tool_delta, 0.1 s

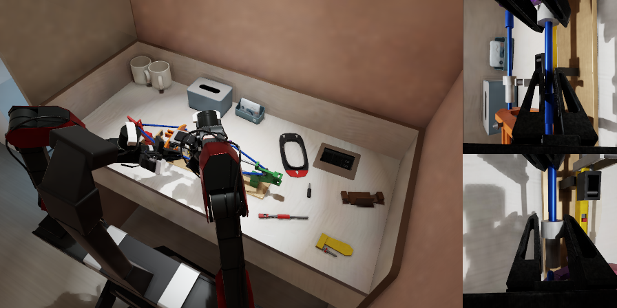R -113 757 655, -38 83 42, 42 -25 87, 20. L -164 760 677, 87 38 30, -23 86 -45, 7. Camera 854, 0 74 67, 100 0 0

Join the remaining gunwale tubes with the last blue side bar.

R498498498500500500480 L497499500501497500493
